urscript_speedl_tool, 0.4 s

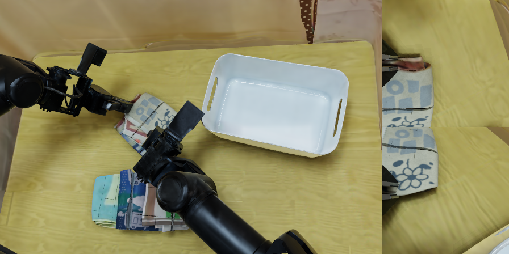R -237 830 224, -17 88 45, 71 42 -57, 10. L -353 827 317, 47 88 7, 73 -34 -59, 9. Camera 860, -19 94 28, 98 20 0

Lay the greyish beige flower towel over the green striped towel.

speedl(in_tool([0.013, -0.039, -0.058, 0.00, 0.00, 0.00]), a=5) # right
rq_move(255) # right
speedl(in_tool([0.018, 0.037, -0.055, 0.00, 0.00, 0.00]), a=5) # left
rq_move(255) # left
